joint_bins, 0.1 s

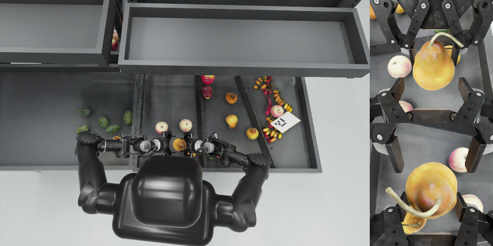R joints 48 -19 4 81 22 -16 -20, 307 -16 178, 15 58 -80, 96 11 26, 67. L joints -54 21 5 -94 -43 26 -2, 303 23 192, 27 -54 -80, -96 -11 -26, 87. Camera 44 -46 1406, 31 2 -95, 11 -99 2

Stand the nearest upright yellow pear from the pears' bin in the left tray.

128 128 128 128 128 128 128 76 129 123 129 135 129 126 129 255
